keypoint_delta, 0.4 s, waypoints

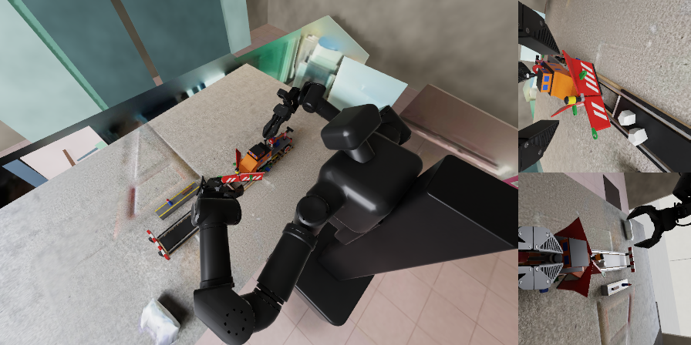R 32 794 707, -57 48 -67, -71 14 69, 15. L -128 777 420, 26 70 66, -93 0 37, 93. Camera 996, -1 85 52, 100 1 0

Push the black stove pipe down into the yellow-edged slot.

R514502487480507521501499500 L500500500504500498496500502
